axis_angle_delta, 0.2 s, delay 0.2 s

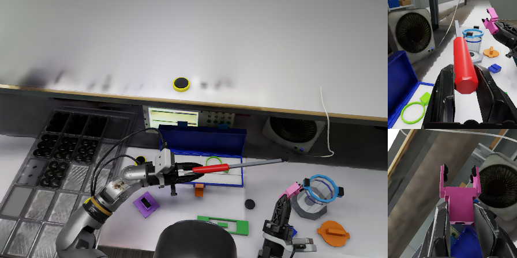R 246 -201 167, 90 -22 39, 21 -56 -80, 22. L 294 21 185, 25 -97 -5, -97 -25 1, 18. Camera -23 10 820, 57 5 -82, 10 -99 1

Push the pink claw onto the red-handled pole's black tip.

right position: 6.3 -5.2 2.1; rotation: 0.84 0.12 -0.52 28.8; gripper: 0.0
left position: 0.0 0.0 0.2; rotation: -0.04 -0.98 -0.17 0.4; gripper: 0.0
